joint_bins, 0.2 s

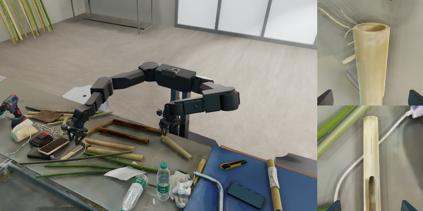R joints -90 22 86 -44 -85 -30 64, 828 -259 79, 49 -6 -87, -14 -99 0, 52. L joints 114 -41 -112 105 86 -46 -68, 499 162 85, 10 -3 -99, -95 30 -11, 64. Torso joints 160. Base. Camera 1524 688 1059, -71 -41 -56, -50 87 0

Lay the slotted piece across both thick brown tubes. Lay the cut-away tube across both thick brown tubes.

131 128 128 129 128 131 123 106 122 128 128 128 117 126 133 167 128 128 128 128
